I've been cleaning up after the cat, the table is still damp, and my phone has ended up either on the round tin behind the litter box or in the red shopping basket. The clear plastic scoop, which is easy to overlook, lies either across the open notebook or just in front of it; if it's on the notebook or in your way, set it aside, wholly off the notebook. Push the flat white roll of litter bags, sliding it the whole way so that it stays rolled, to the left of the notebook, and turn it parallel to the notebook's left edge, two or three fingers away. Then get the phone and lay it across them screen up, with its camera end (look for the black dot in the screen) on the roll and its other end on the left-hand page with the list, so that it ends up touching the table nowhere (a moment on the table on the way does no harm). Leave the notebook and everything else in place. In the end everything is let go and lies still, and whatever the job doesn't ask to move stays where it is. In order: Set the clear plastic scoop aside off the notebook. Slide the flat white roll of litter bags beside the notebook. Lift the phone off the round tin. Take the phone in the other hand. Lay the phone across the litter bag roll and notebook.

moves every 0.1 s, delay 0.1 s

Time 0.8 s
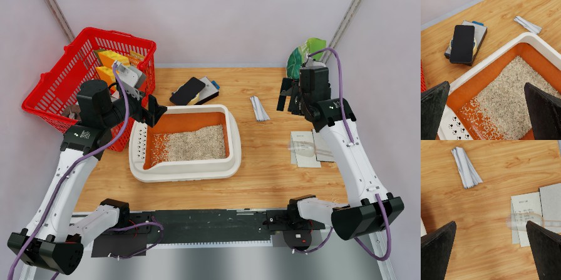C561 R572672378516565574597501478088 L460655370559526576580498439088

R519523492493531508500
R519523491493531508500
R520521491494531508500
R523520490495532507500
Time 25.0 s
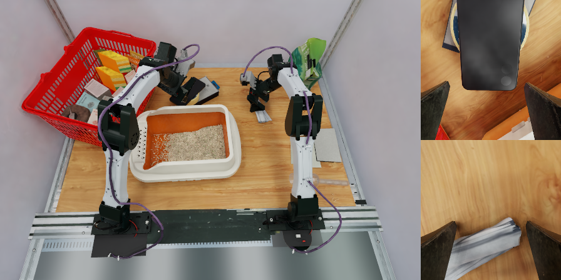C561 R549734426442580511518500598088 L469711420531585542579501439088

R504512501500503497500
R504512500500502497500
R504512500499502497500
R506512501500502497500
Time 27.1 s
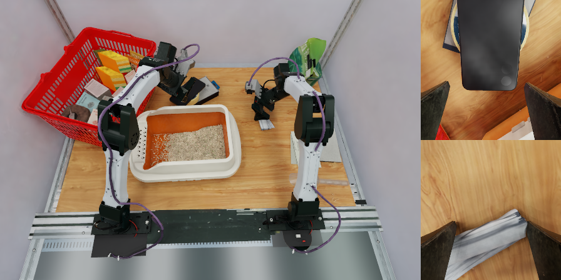C561 R554734411442580514524500597088 L469710420531585542579501439088

R519498465500511497500
R517498465500511498500
R517499464500512498500
R515498464500512498500
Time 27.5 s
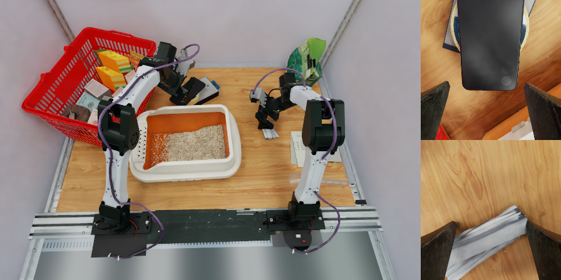C561 R557734401443581517529500596088 L469710420531585542579501439088

R515498464500512498500
R513498466500511498500
R512498470501510498500
R511499476501510498500
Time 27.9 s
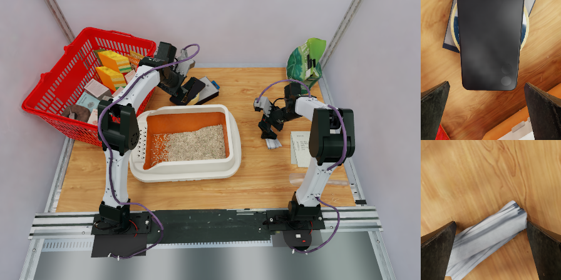C561 R560734389445581520535501594088 L469710420531585542579501439088

R509499485501508498500
R509499489501508498500
R509498490501507498500
R509499488501507498500
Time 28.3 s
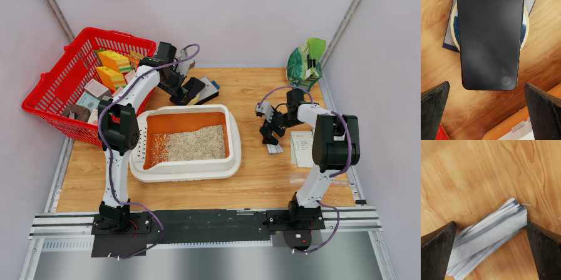C561 R561734385446581522538500592088 L469710420531585542579501439088

R509498487500507498500
R508498489501506498500
R508498490501506498500
R508499490501506498500
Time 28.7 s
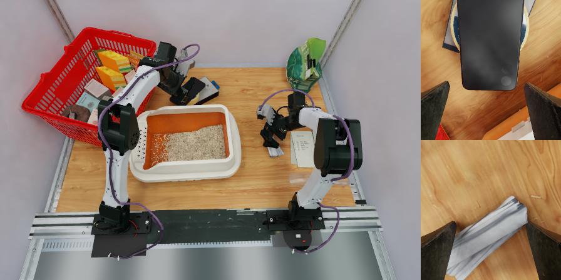C561 R561734381446581523540501592088 L469710420531585542579501439088

R508499492501506498500
R507498496501506498500
R507498498501505498500
R507498499501505499500
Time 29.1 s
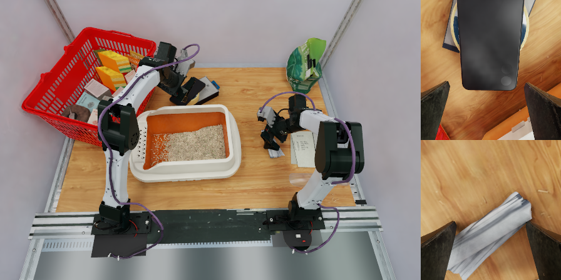C561 R562734380447581523541501591088 L469710420531585542579501439088

R506498499501505498500
R506498499501505498500
R506498500501504498500
R504498502
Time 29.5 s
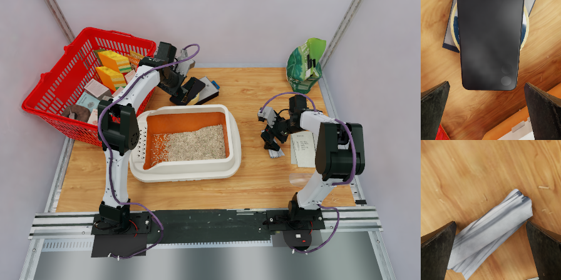C561 R563734379448582525544501590088 L469710420531585542579501439088

R503499503
R501500502
hold
hold
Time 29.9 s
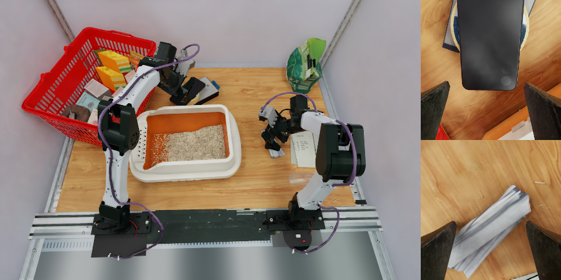C561 R564734380449582526546499589088 L469710420531585542579501439088

hold
R497499510
R495498521
R493498530
R490498538
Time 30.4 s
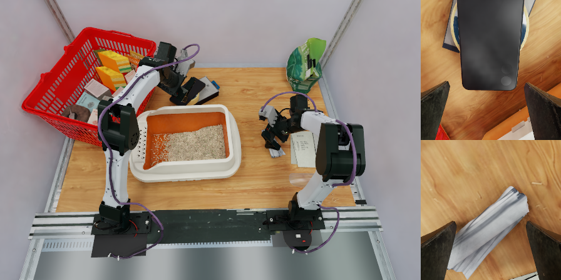C561 R564733385450582528546498589088 L469710420531585542579501439088

R488502536
R486504533
R488506529
R490507525
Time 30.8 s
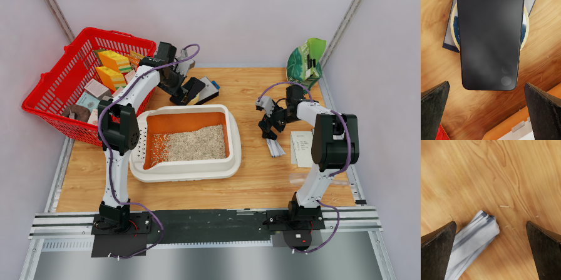C561 R561733394450581529546497589088 L469710420531585542579501439088

R498507516497499501500
R505507509497499501500
R509506503497499501500
R511505502497499501500
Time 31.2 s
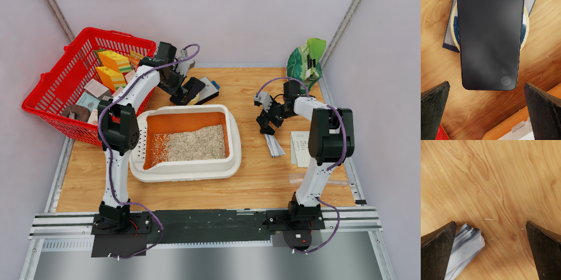C561 R562734398450582529547497588088 L469710420531585542579501439088

R511504502497498501500
R505504502498497501500
R503504502498496501500
R502504501498496501500
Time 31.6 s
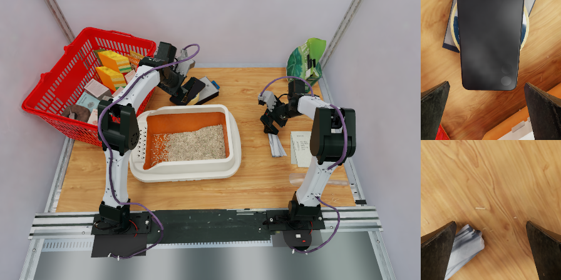C561 R565734398451582530548497588088 L469710420531585542579501439088

R505504501498496502500
R506504502498496502500
R504504502498496502500
R499504502498496502500
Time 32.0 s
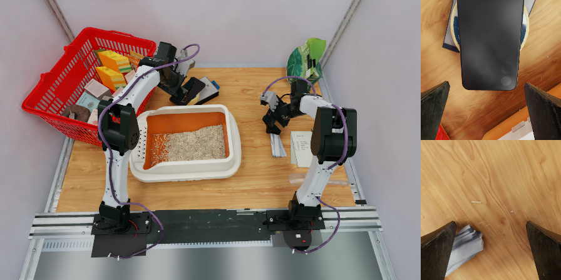C561 R568734399452582530548497587088 L469710420531585542579501439088

R495504501498496503500
R495504501498496503500
R495504501498496503500
R495504501498496503500
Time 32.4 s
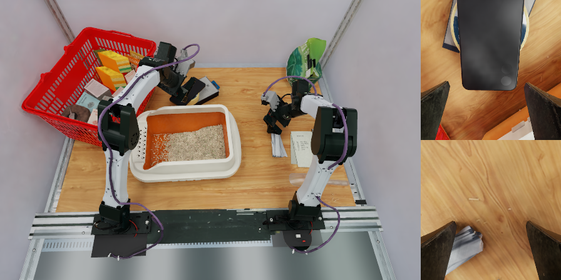C561 R568734399451582529547497588088 L469710420531585542579501439088

R495503501498497502500
R497503499
R498502498
R498502498
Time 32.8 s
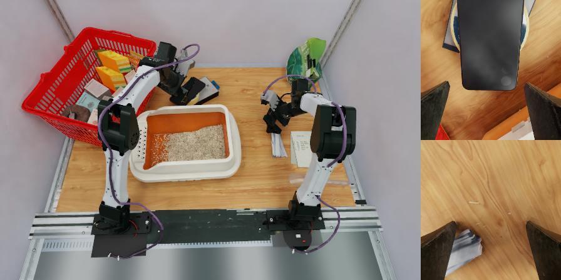C561 R567734399449582527545499589088 L469710420531585542579501439088

R499502498
R499502499
R499502499
R499502499
R499502499
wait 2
R501502499
R501502499
R501502499
hold
R498491500
R496480501
R497480494500508501500
R499481489501516501500
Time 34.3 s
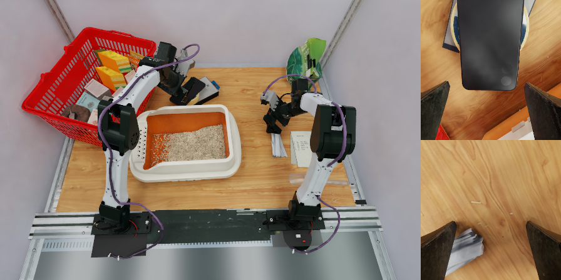C561 R567734398449582525545502589088 L469710420531585542579501439088

R501484483502524501500
R503482482503528500500
R504483485504530499500
R505483491506531499500
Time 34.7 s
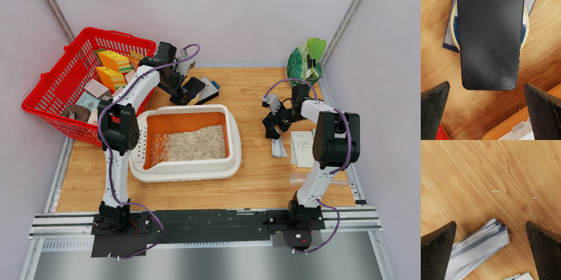C561 R567733389454583530563507578088 L469710420531585542579501439088

R507484492507532499500
R508484492507532499500
R508484493507532499500
R508484493507533499500
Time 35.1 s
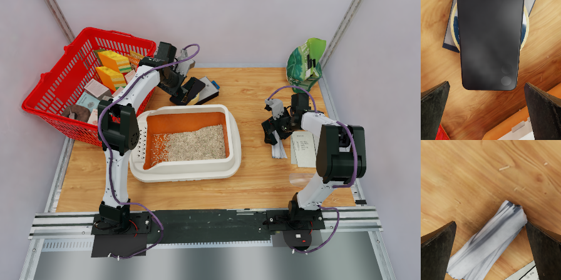C561 R567733381465584541583507556088 L469710420531585542579501439088

R508485492507533499500
R509486491507533499500
R509486491508533499500
R509486492508532499500
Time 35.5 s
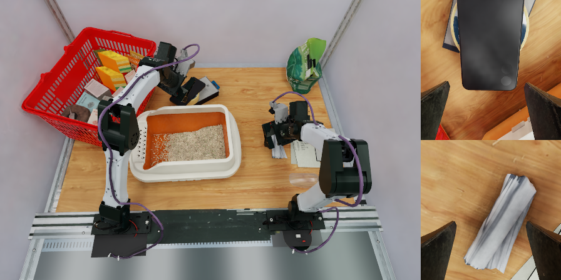C561 R568732376477585547594506535088 L469710420531585542579501439088

R509487497508526498500
R508491504508519498500
R508496509508512498500
R507500509507508498500
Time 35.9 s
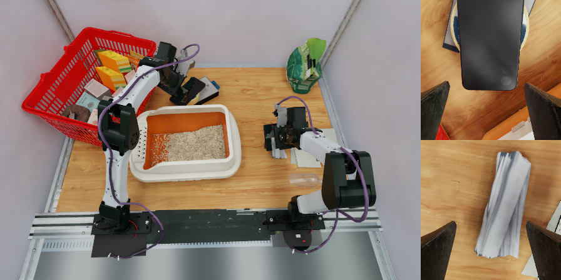C561 R569732373486585551598505518088 L469710420531585542579501439088

R506501509507506499500
R505502510507505499500
R505503510507504498500
R505503510507504498500
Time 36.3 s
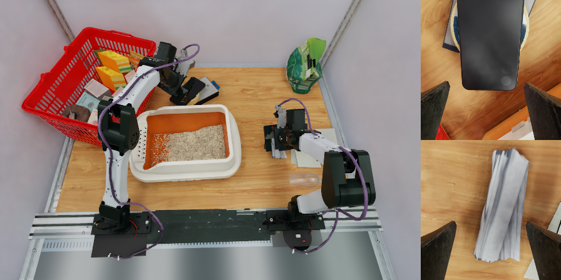C561 R569734373487584553599505516088 L469710420531585542579501439088

R505503508506503498500
R505503505505503498500
R505503502503503498500
R505503501503503498500
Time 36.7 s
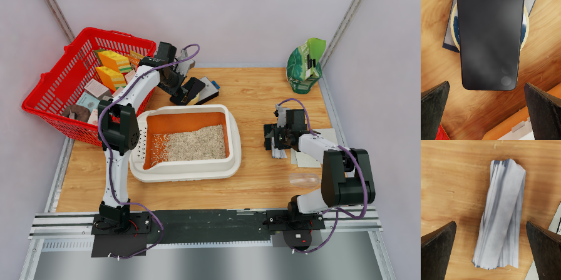C561 R569734375487582555599505516088 L469710420531585542579501439088

R504503500502503499500
R504503500502503499500
R504503499501503499500
R503503498
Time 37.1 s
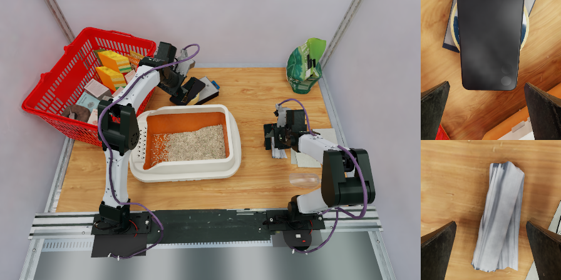C561 R569734376487581557599504516088 L469710420531585542579501439088

R503503497
R502503496
R502503496
R502503495
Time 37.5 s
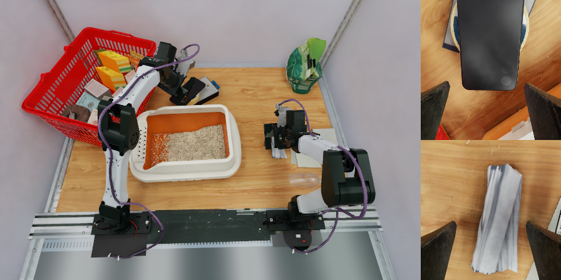C561 R570734376488581558599504515088 L469710420531585542579501439088

R499501491
R496500487
R496500487
R493500487
R492499489
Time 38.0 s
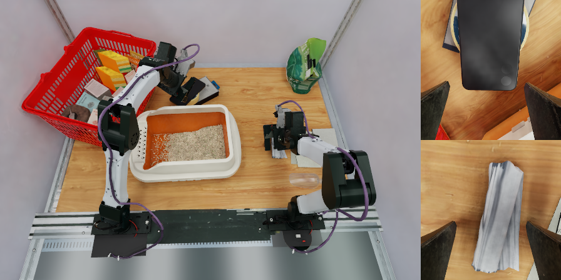C561 R569734375490580559599502514088 L469710420531585542579501439088

R492499490
R490499492498502501500
R489499493498502502500
R490498493498502502500
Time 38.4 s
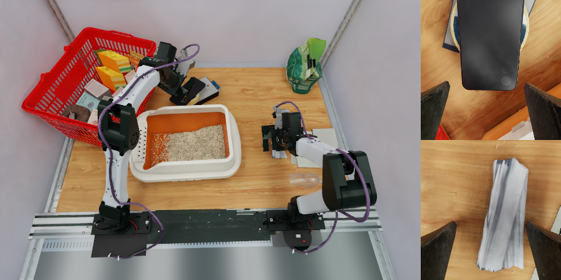C561 R567734375492581559599500513088 L469710420531585542579501439088

R490498494498502502500
R489498495498502503500
R489498496498502503500
R491498496498501503500
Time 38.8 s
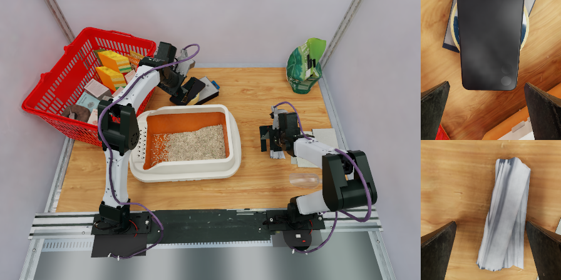C561 R566734374493581559599500512088 L469710420531585542579501439088

R493498496498501503500
R494498496498500503500
R494498496498500503500
R494498496498500503500
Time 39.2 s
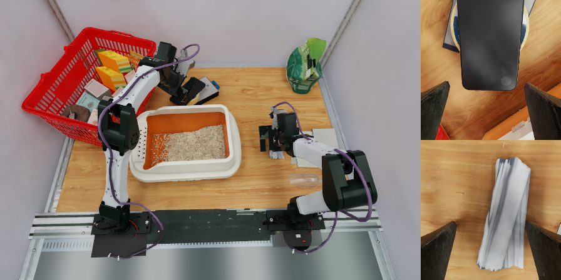C561 R566734374494581559599500511088 L469710420531585542579501439088

R494498496498500503500
R494498496498499503500
R495498496498499502500
R495498497
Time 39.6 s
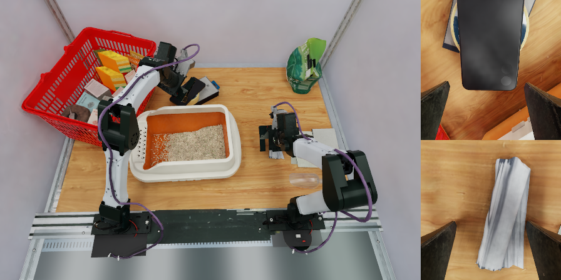C561 R565734374493581559600501510088 L469710420531585542579501439088

R496498498
R497498499
R498498499
R499498500
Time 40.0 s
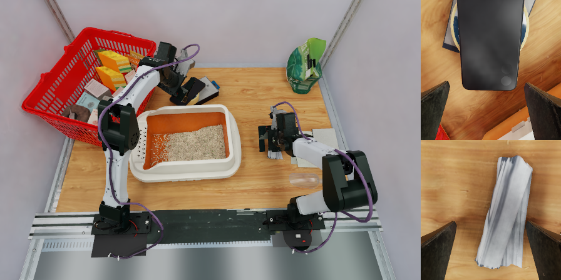C561 R564734373492581558599502510088 L469710420531585542579501439088

R499498501
R500498501
hold
hold
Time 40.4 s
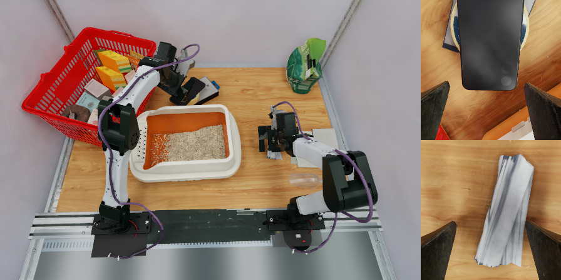C561 R564734373492582557599503511088 L469710420531585542579501439088

R501499502
R501499502
R502497500
R503495499
R503495508
R503495520
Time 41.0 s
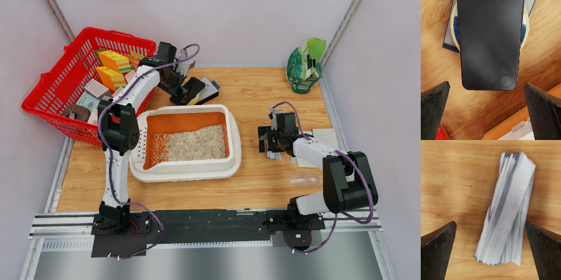C561 R563734371490583555599504512088 L469710420531585542579501439088

R503495531503501499500
R504495539504501499500
R506495532505501498500
R507495531505501498500
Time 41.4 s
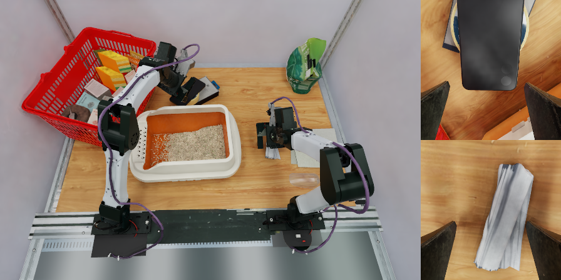C561 R562734377489584553599506512088 L469710420531585542579501439088

R508495529506501497500
R508495531506501497500
R508495528506501497500
R506496524506501497500
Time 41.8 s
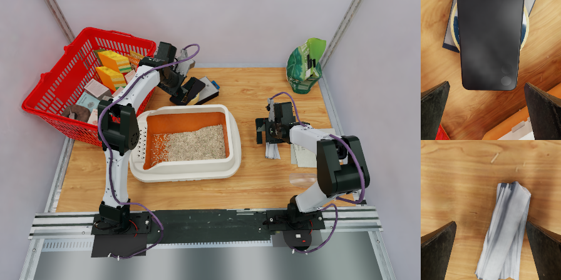C561 R561734382489584553599506512088 L469710420531585542579501439088

R503496521506501497500
R502496519506501497500
R499497518506501497500
R498497518506502497500
